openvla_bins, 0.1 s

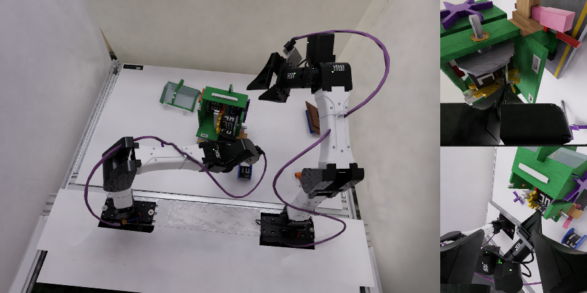R 114 -173 708, -75 -15 65, 60 25 76, 71. L 18 -47 867, 20 -49 85, -20 83 52, 2. Camera 922, 2 -47 -88

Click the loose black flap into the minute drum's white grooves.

128 128 128 128 128 128 207 128 127 129 129 129 128 0
